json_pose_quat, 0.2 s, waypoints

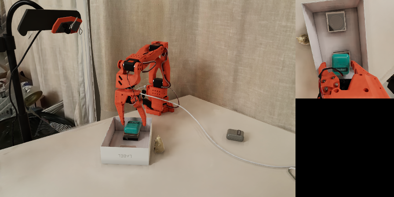R 104 -188 53, 7 -13 -99, -68 -73 5, 51. Camera 664 -474 364, -79 49 -36, 53 85 0
{"arm": {"position": [0.104, -0.188, 0.053], "rotation": [0.050, 0.930, -0.361, 0.057], "gripper": 0.051}}

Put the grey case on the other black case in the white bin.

{"arm": {"position": [0.141, -0.174, 0.079], "rotation": [0.055, 0.951, -0.297, 0.070], "gripper": 0.053}}
